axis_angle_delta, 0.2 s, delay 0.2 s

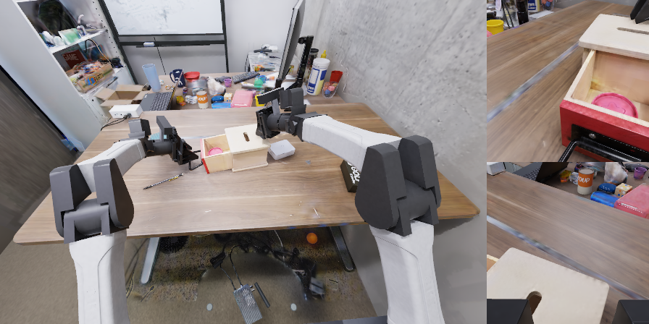R 618 -61 122, 75 48 -45, 54 -84 0, 20. L 606 212 47, 46 -82 -33, -87 -50 3, 64. Camera 71 42 542, 69 -5 -73, -8 -100 -1

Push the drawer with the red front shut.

right position: -0.1 -0.3 -1.2; rotation: -0.36 0.79 -0.50 2.0; gripper: 2.0
left position: 0.1 -0.4 1.9; rotation: 0.03 -0.93 -0.37 1.9; gripper: 6.5
